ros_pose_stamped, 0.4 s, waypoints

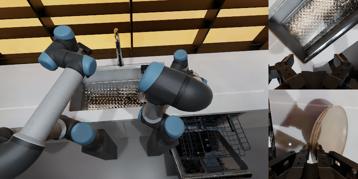R 371 -427 115, 2 -36 -93, -1 -93 36, 12. L 334 256 316, -1 3 -100, -65 -76 -1, 85. Camera -197 -16 1027, 48 -3 -87, -7 -100 0
right_pose: {position: {x: 0.3712, y: -0.4270, z: 0.1147}, orientation: {x: 0.983, y: -0.003, z: 0.009, w: 0.185}}
right_gripper: {position: 0.0120}
left_pose: {position: {x: 0.3336, y: 0.2562, z: 0.3162}, orientation: {x: -0.939, y: 0.344, z: 0.008, w: 0.011}}
left_gripper: {position: 0.0849}

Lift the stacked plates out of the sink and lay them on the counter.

right_pose: {position: {x: 0.3708, y: -0.4349, z: 0.0802}, orientation: {x: 0.960, y: -0.002, z: 0.008, w: 0.281}}
right_gripper: {position: 0.0000}
